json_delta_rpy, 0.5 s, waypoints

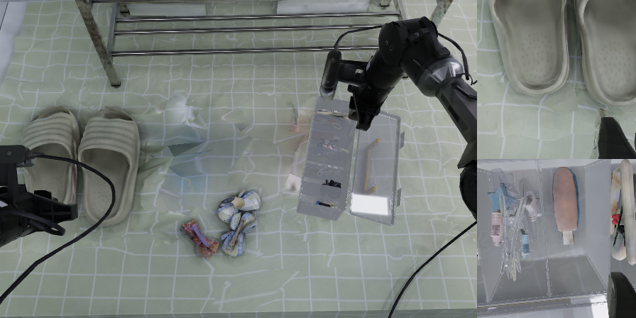R 457 -179 78, 12 5 -99, 96 -27 10, 13. L 237 336 168, 50 0 -86, 2 -100 1, 20. Camera 9 49 761, 45 0 -89, -1 -100 0

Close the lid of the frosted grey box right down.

{"right": {"position": {"x": -39.9, "y": -25.5, "z": 19.4}, "rotation": {"roll": 10.5, "pitch": 6.9, "yaw": -20.3}, "grip": 0.33}, "left": {"position": {"x": 0.0, "y": 0.0, "z": 0.2}, "rotation": {"roll": 0.1, "pitch": 0.0, "yaw": 0.0}, "grip": 0.19}}
